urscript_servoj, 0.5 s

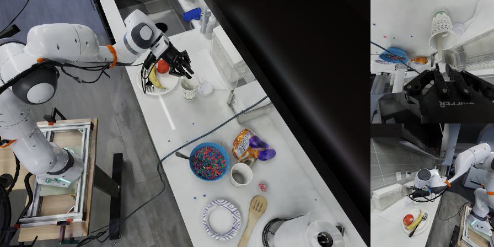R joints 39 15 -1 -109 -60 127 107, 615 313 197, 64 -36 -67, 51 86 3, 25. Camera 553 -354 1067, 2 44 -90, 100 -7 -1
servoj([0.6857, 0.2552, -0.0099, -1.8949, -1.0529, 2.2150, 1.8598])
rq_move(182)

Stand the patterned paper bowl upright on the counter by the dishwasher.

servoj([0.7068, 0.0306, 0.0237, -1.8678, -0.9003, 2.0116, 1.6227])
rq_move(183)
